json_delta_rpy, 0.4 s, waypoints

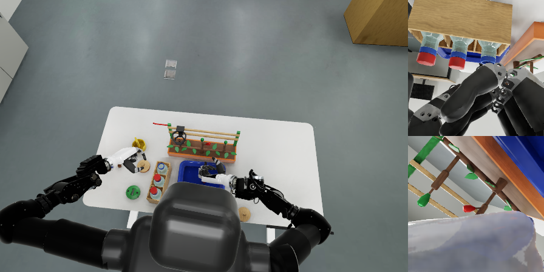R 385 -45 152, 92 18 -34, -36 73 -59, 34, tips -37 130 190, -36 185 197, -41 131 146, -61 134 136, -82 139 129. L 340 236 170, -8 -84 -53, 99 -2 -13, 34, tips 52 109 186, 56 179 197, 56 125 144, 76 130 135, 97 134 126. Camera -5 -34 1180, 44 2 -90, 8 -100 2

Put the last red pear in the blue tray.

{"right": {"position": {"x": 38.2, "y": -16.5, "z": 14.5}, "rotation": {"roll": -26.7, "pitch": -15.2, "yaw": 21.5}, "grip": 0.42, "thumb": {"thumb_x": 0.0, "thumb_y": 0.7, "thumb_z": -0.2}, "index": {"index_x": 0.0, "index_y": -0.1, "index_z": 0.0}}, "left": {"position": {"x": -0.1, "y": 0.1, "z": 0.0}, "rotation": {"roll": 0.0, "pitch": -0.1, "yaw": 0.0}, "grip": 0.41, "thumb": {"thumb_x": 0.1, "thumb_y": 1.1, "thumb_z": 0.0}, "index": {"index_x": 0.0, "index_y": -0.4, "index_z": 0.0}}}
